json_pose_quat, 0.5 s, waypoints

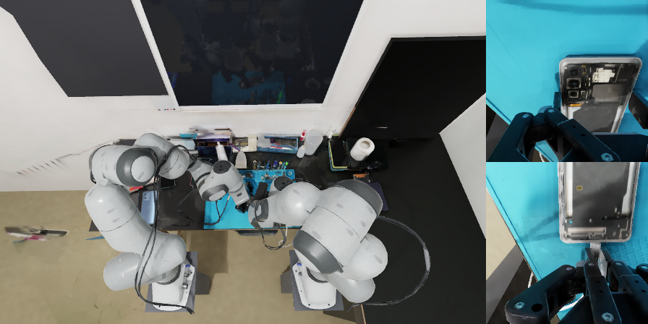R 251 -151 17, 0 0 -100, 93 -36 0, 10. L 295 -32 11, -12 -32 -94, 93 -37 0, 73. Camera -93 -15 1203, 46 1 -89, -1 -100 -2
{"right": {"position": [0.251, -0.151, 0.017], "rotation": [0.001, 0.826, 0.564, -0.003], "gripper": 0.010}, "left": {"position": [0.295, -0.032, 0.011], "rotation": [0.100, 0.814, 0.554, -0.143], "gripper": 0.073}}

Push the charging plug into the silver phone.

{"right": {"position": [0.252, -0.149, 0.018], "gripper": 0.039}, "left": {"position": [0.294, -0.034, 0.011], "gripper": 0.088}}
